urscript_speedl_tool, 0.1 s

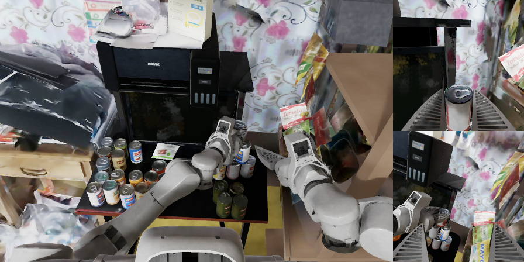R 236 604 614, -5 36 93, 94 -29 16, 119. L 160 776 864, 39 31 87, 91 -1 -41, 51. Camera 1040, 1 68 73, 100 -2 0

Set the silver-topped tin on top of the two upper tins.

speedl(in_tool([0.000, 0.000, 0.000, 0.00, 0.00, 0.00]), a=5) # right
rq_move(2) # right
speedl(in_tool([-0.016, -0.003, 0.009, 0.00, 0.00, 0.00]), a=5) # left
rq_move(160) # left
